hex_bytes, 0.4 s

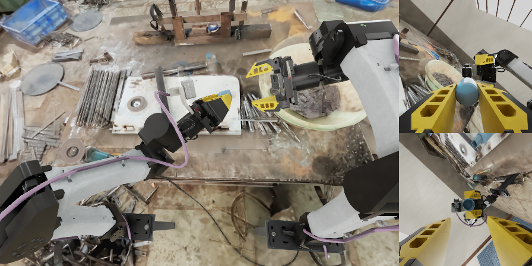R 98 371 299, -95 32 3, 22 72 -66, 62. L 25 392 293, 79 -19 58, 31 -69 -65, 31. Camera 700, -8 89 45, 100 9 0

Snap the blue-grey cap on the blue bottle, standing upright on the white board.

80F8048038058087FD58E80D5FB7BCA2D52693BFFF
